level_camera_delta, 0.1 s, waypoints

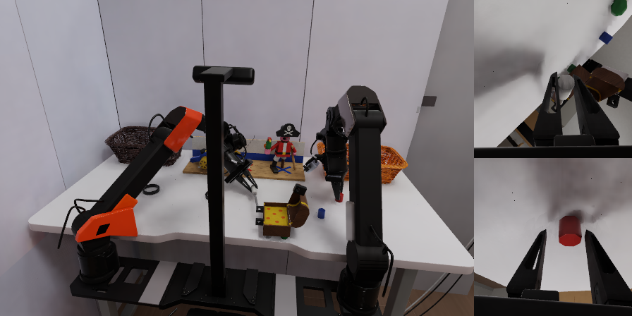R 330 493 828, 17 98 -9, 50 -1 87, 40. L 56 487 854, 64 58 -50, 70 -71 7, 15. Camera 520, 0 41 91, 100 -1 0

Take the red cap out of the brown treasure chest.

R495461501502500500501 L500500501500500501485
